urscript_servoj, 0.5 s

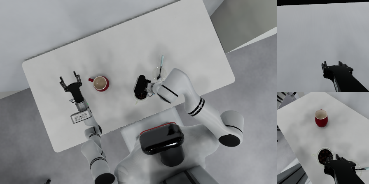R joints 118 105 -44 100 152 22 -167, 288 -49 82, 21 23 -95, 72 -69 0, 21. L joints -25 -120 151 10 -76 87 1, 483 272 257, 95 -6 31, -3 -100 -9, 62. Camera 229 9 1301, 4 -2 -100, -42 -91 0
servoj([2.0511, 1.8275, -0.7695, 1.7479, 2.6477, 0.3866, -2.9203]) # right
rq_move(168) # right
servoj([-0.4356, -2.0953, 2.6436, 0.1732, -1.3185, 1.5152, 0.0119]) # left
rq_move(0) # left

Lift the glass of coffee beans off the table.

servoj([2.0382, 1.8428, -0.7744, 1.7255, 2.6445, 0.3751, -2.9204]) # right
rq_move(184) # right
